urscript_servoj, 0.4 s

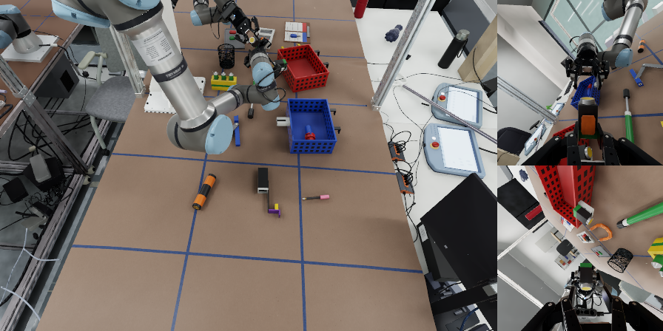R joints 32 -48 70 15 124 151, 382 55 253, -14 96 -25, -68 -27 -68, 55. L joints -13 -97 -104 -177 -64 23, 377 147 221, 61 -71 -35, -70 -29 -65, 35. Camera 416 -1124 1014, -3 58 -82, 100 6 1
servoj([0.5536, -0.8458, 1.2141, 0.2623, 2.1628, 2.6363]) # right
rq_move(94) # right
servoj([-0.2355, -1.6990, -1.8074, -3.0932, -1.1100, 0.4029]) # left
rq_move(154) # left

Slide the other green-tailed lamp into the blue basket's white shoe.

rq_move(92) # right
servoj([-0.2407, -1.7204, -1.7887, -3.1256, -1.1287, 0.4541]) # left
rq_move(254) # left
